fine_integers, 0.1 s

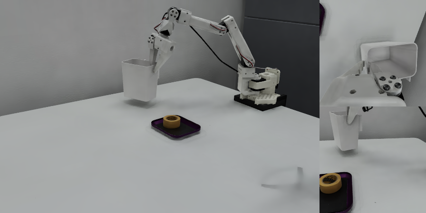R 254 -156 116, 30 -19 -94, 33 -90 28, 3. Camera 738 603 340, -52 -77 -35, -83 56 0
25392,-15628,11611,28226,5437,3777,333

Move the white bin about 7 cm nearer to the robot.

22258,-16044,11459,28960,3843,3157,0
